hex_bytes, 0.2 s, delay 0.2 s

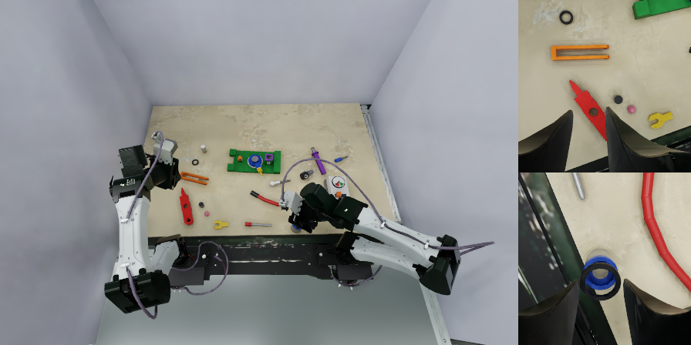R 139 862 275, -53 82 20, 32 -2 95, 43. L -300 750 398, 24 70 68, 94 -1 -33, 33. Camera 966, -1 88 48, 100 1 0

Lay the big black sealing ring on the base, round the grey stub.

94D8837797C385983C94E8008008008008008009E8
